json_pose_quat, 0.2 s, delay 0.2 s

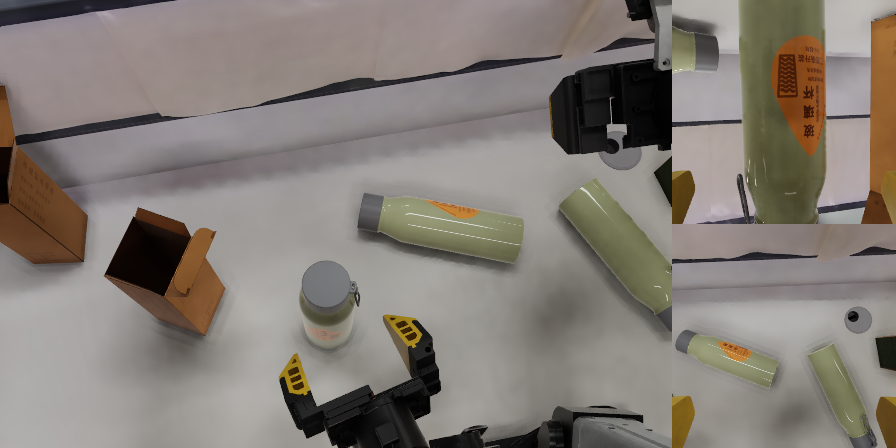R 281 -278 316, 49 -1 -87, -2 -100 -1, 94. L 152 -12 134, 90 21 -37, -22 98 1, 94. Camera 46 18 802, 34 -6 -94, -18 -98 0
{"right": {"position": [0.281, -0.278, 0.316], "rotation": [0.001, 0.968, -0.013, 0.251], "gripper": 0.094}, "left": {"position": [0.152, -0.012, 0.134], "rotation": [0.555, -0.088, 0.824, 0.068], "gripper": 0.094}}

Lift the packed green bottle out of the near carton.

{"left": {"position": [0.192, -0.004, 0.114], "rotation": [0.566, -0.091, 0.817, 0.059]}}
